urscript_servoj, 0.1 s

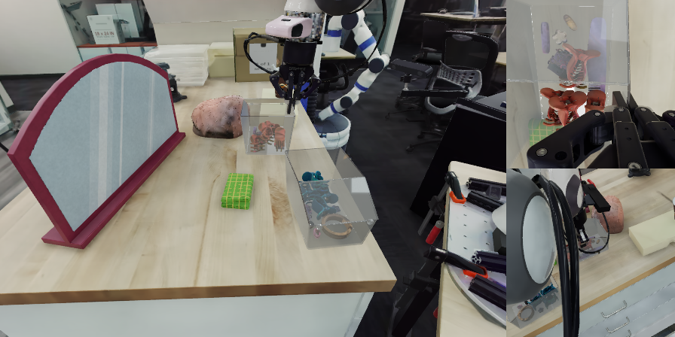R joints -35 8 40 -127 -3 137 -116, 554 54 151, 6 4 -100, -84 -54 -7, 4. Camera 271 629 393, 48 -67 -56, -82 -57 -1
servoj([-0.6055, 0.1343, 0.6987, -2.2123, -0.0464, 2.3880, -2.0299])
rq_move(243)

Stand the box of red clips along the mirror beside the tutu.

servoj([-0.5076, 0.2252, 0.7030, -2.0844, -0.1442, 2.3259, -1.8316])
rq_move(255)
